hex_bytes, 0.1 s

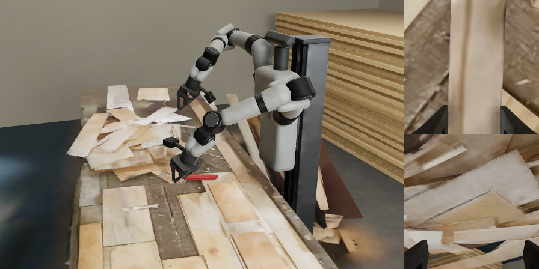R -79 565 1899, -40 91 13, -32 -1 -95, 66. L -80 696 1477, -37 87 32, 66 0 75, 35. Camera 781, 0 34 94, 100 0 0

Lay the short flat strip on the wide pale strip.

8497C484B8668268D46737CC76180186280273ABBA
